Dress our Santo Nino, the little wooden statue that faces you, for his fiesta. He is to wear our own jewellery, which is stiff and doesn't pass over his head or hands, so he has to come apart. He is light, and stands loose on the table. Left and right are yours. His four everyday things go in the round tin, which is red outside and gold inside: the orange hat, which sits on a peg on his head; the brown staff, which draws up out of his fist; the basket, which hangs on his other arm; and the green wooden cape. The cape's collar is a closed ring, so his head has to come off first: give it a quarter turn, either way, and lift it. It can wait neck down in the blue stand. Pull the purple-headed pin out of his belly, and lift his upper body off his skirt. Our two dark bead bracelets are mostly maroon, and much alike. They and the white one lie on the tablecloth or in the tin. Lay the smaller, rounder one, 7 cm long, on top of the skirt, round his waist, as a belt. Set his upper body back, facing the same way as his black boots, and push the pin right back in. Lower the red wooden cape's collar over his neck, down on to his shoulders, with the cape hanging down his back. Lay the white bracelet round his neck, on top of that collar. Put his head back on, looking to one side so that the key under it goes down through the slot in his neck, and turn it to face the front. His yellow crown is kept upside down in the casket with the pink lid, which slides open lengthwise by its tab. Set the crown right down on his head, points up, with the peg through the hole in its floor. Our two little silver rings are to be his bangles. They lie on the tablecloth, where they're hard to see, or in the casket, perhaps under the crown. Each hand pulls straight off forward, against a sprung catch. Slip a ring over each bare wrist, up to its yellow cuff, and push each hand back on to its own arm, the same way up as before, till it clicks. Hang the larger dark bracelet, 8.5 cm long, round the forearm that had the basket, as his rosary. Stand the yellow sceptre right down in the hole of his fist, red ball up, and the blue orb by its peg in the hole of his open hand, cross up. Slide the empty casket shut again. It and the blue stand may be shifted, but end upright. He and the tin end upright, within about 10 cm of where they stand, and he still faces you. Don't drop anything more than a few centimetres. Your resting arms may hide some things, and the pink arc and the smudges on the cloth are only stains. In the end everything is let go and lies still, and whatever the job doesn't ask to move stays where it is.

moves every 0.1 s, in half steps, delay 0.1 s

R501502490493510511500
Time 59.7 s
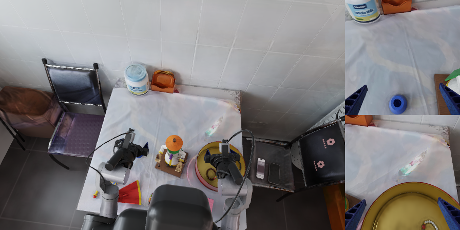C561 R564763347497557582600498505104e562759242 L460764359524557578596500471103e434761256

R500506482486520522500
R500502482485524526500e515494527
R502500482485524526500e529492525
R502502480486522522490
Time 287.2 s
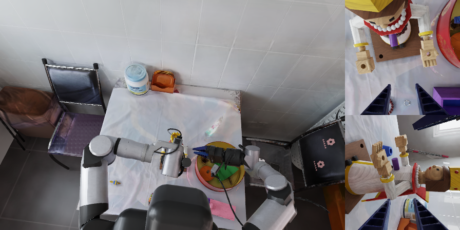C561 R533770346406527523478405521035e603706278 L505768327508597523596498472036e436692317

R517472492482528518500 L452476461467512495500
R515474490482528518500 L448474463467510493500
R517474492482528518500 L444474466467508491500
R509488493489516511500 L468486483481502496500
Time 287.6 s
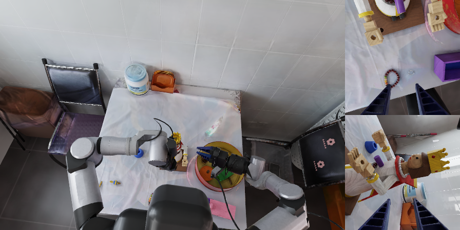C561 R536763345410517539498407536035e610703270 L494762318514599497593486465036e423692314

R508488495489516509500 L465488490483496494500
R510482497483526514500 L448482481472494487500
R507484491480528516500 L446486502476486480500
R499488490480528516500 L461492516481482476500
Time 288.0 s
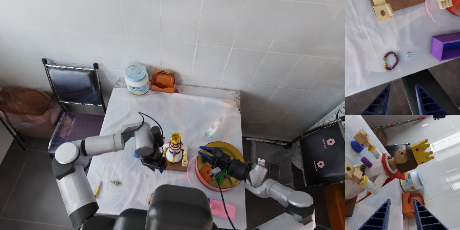C561 R538759344415513552514412544035e614701263 L486759316523596482592472472036e411693309

R495490492479528514500 L478504535485482473500
R491492489477528514500 L491516551491482471500
R489496491479524514500 L502526558495484472500e480546482
R485500492481520512500 L507532562499486474500e493550489
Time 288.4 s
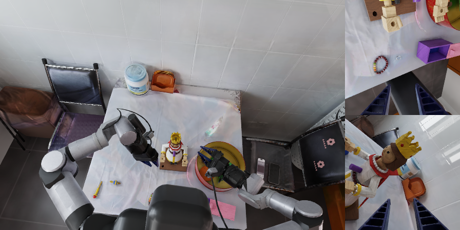C561 R537757343426512567534421551035e617701256 L484761326545587479586452485036e402698304

R489502493485516508500 L509530551500490480500
R487502491485516508500 L505530552502490484500
R485506494485518508500 L508532559504490481500
R479504490483516510500 L505536562502488482500
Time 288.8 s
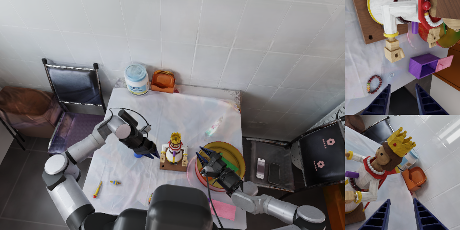C561 R535757343436515575546429553035e618703253 L486767338559580485579440489036e403706303

R479504490483516510500 L507536562504488483500
R479502492483516510500e494514505 L505534564504488483500
R475504493483516510500 L505534562504488483500
R471504493481520510500 L500522536503492492500
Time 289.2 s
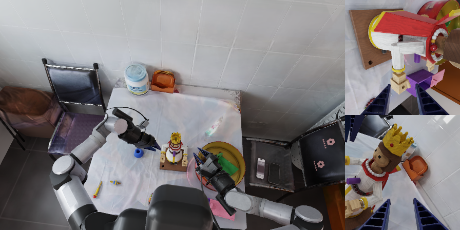C561 R533757343446520582558438553035e616706255 L487774351569572493571430492036e406712303

R463508490477522512500 L499508508
R457506488477522514500
R459506490477522512500
R457508492475524513500
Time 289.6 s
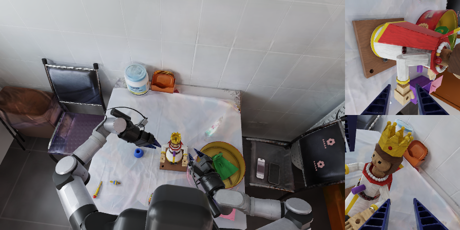C561 R527759342461531587573453549035e611712263 L487775352570571494571430493036e407714303

R455508495477524512500
R453506495477522512500
R455506495477524512500
R453506497477524512500
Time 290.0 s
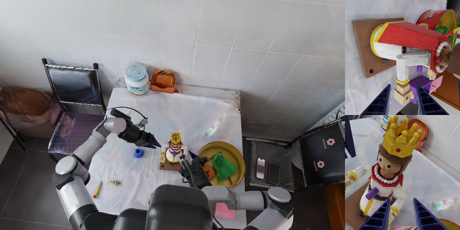C561 R520761341476544586585467541035e598722275 L487775352570571494571430493036e407714303

R454510499477524512500
R456510503477526512500e413544535
R456512501477526512500e413540529
R456514501475526513500
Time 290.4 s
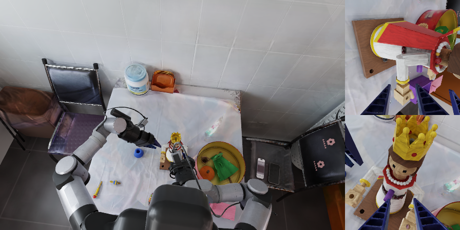C561 R511764340488558581594481527035e581730283 L487775352570571494571430493036e407714303

R454514501475524511500
R454514501477526510500
R454516501475526511500
R456518501477524510500
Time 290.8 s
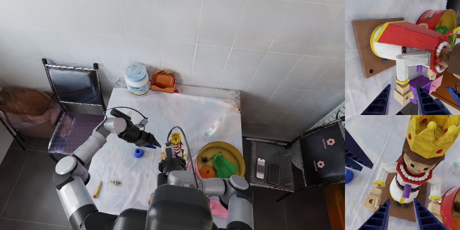C561 R502768339498572570599492511035e564732289 L487775352570571494571430493036e407714303

R464514504481520510500e457464533
R470510503486514505500
R482504504494508503500
R484506500492506505500e490474517
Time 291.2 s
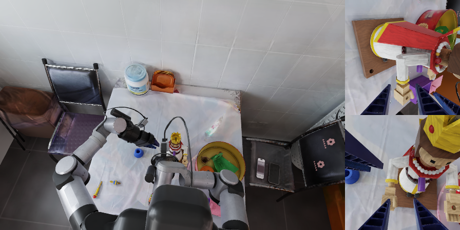C561 R497770339502578562600497500035e556728293 L487775352570571494571430493036e407714303

R484506502490508505500e490468519
R485504506494506503500
R484506502494506503500
R484506500494506505500e490474515
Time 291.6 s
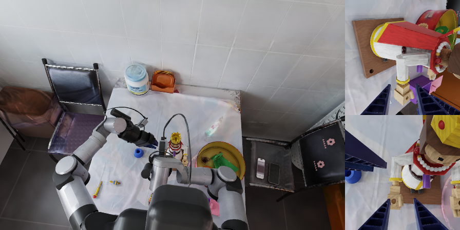C561 R495771339504582557600499495035e553724295 L487775352570571494571430493036e407714303

R484506500494506505500e494466519
R488504503494504503500
R490504501
R490502501
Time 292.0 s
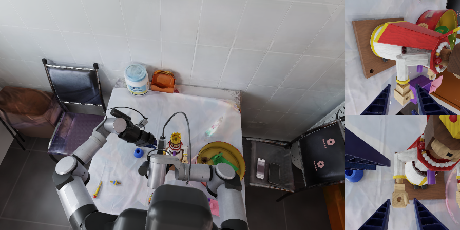C561 R493772339505584554600500491035e552720297 L487775352570571494571430493036e407714303

R492502501e499482508
R494500501e501482508
R498500504
R496502502
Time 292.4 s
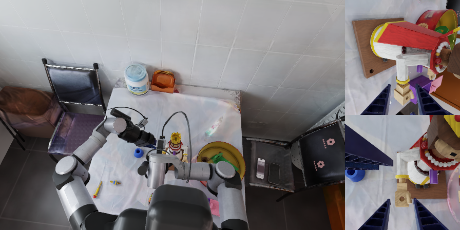C561 R492772339504584554600501491035e552718298 L487775352570571494571430493036e407714303

hold
hold
hold
hold
hold
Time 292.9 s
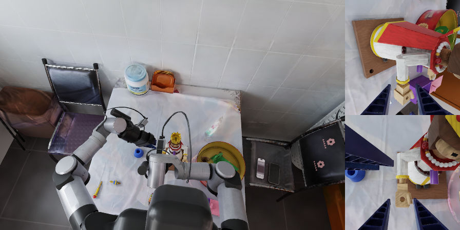C561 R492772339504584554600501491035e552719298 L487775352570571494571430493036e407714303

hold
R503514510500502500500 L512514499
R504526518 L522526498498502498500
R505522514500504498500 L518522496
R503518510e501470512 L512518499
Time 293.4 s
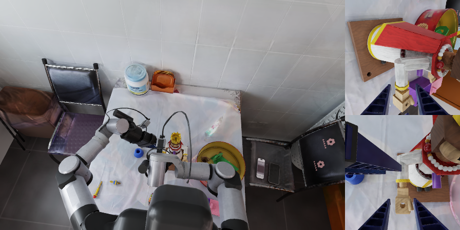C561 R493775342505584554599501490035e552718298 L491778352570571493570429493036e410716304

R499518510e501464514 L514516499
R508514517 L514516499
R505512510 L508512499
R503510506 L506510499
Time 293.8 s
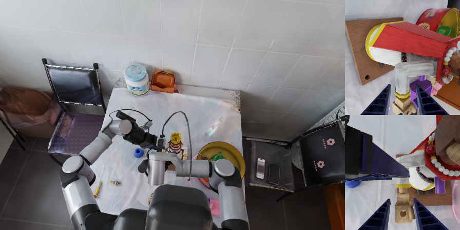C561 R492778343505584554599501490035e552714300 L493780352570571493570429493036e412718305

R503510506e501478508 L508510499
R503510506e501474508 L508510499
R505508512 L508510499
R503510508 L506510499
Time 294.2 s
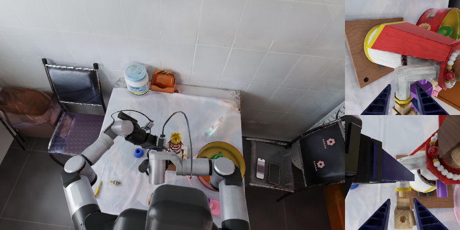C561 R493781345505584554599501489035e552712301 L495782352570571493570429493036e413719305

R502508504 L504508500
R500504500500500500465 L502504500500500500463
R500502500500500500465e498490502 L500502500500500500463
R500500500500500500480e498490504 L500502500500502502477
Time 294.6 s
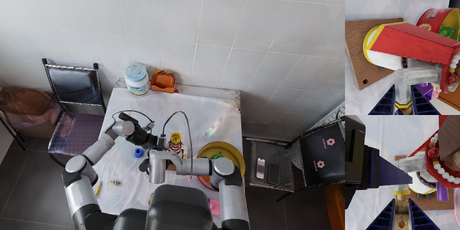C561 R493781345505584554599500489018e552712301 L495783352570571493570429493019e414719305

R500500500500500500483 L500502500500500500481
R500500498500500500483 L500502500500500500481
R500500498500500500483 L500502500500500500481
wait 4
R500500500496498500490
R500502500494496501490
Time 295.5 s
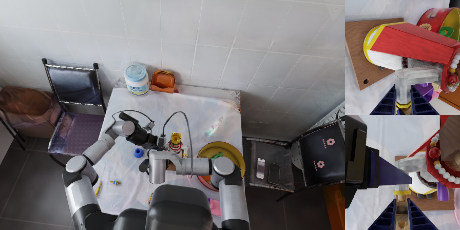C561 R493781345505584553600500490018e552711301 L495783352570571493570429492019e414719305

R499502492
R499502486
R499502488496500500490
R499502490e498486504
